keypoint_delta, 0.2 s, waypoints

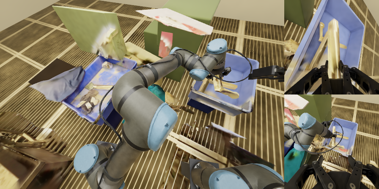R 414 331 232, 9 87 48, 98 0 -18, 87. L 456 592 436, 49 87 9, 87 -47 -16, 42. Camera 767, -7 87 49, 100 9 0

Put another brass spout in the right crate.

L592593522486502475564466476
